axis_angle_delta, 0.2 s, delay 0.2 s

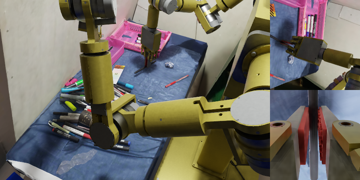R 456 -120 40, 3 6 -100, -90 43 0, 8. L 530 135 409, 28 -74 -61, 11 -61 79, 82. Camera 119 747 865, 29 -61 -74, -91 -43 0

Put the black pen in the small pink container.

right position: 7.6 -0.7 5.4; rotation: 0.10 -0.67 0.74 8.0; gripper: 0.5
left position: 0.0 0.0 0.0; gripper: 8.3
